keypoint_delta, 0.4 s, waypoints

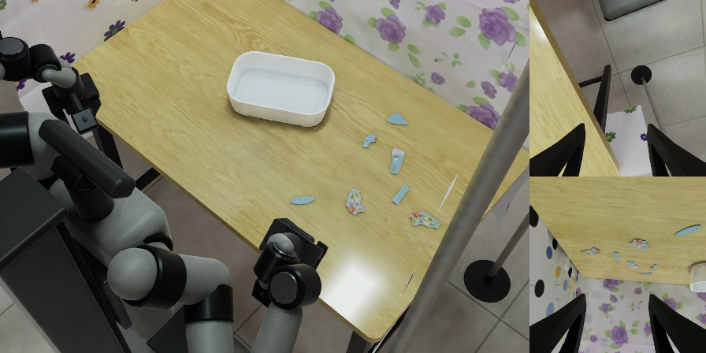R 84 1073 553, 47 75 47, -76 7 65, 50. L -395 1114 878, 0 100 0, -88 0 -48, 50. Base. Camera 1260, 0 84 55, 100 0 0

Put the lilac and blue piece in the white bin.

R500500500503500497497500503 L500500500497500498504500502 B518507500
